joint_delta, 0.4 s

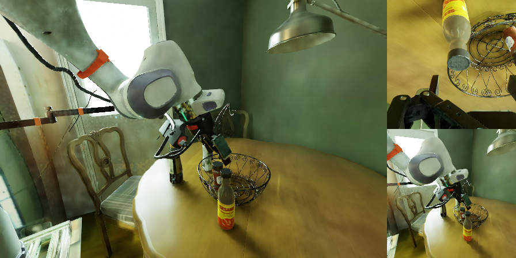R joints 15 -13 -23 -150 -16 165 14, 530 -64 248, 44 -7 -89, 16 99 0, 87. Camera 230 -401 469, 51 82 -27, 84 -54 -5

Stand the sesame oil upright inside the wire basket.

R503481478486514481462501
